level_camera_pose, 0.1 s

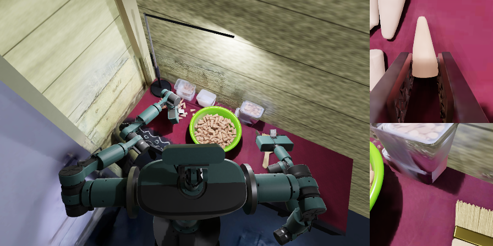R 434 1051 482, -3 58 82, 100 2 2, 86. L -37 1224 661, 22 98 2, 7 1 -100, 14. Camera 1237, 1 89 45, 100 -1 0
R609763371497558582600502502086 L491806415522598502507501400014

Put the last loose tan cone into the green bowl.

L491804415522598502507501400007
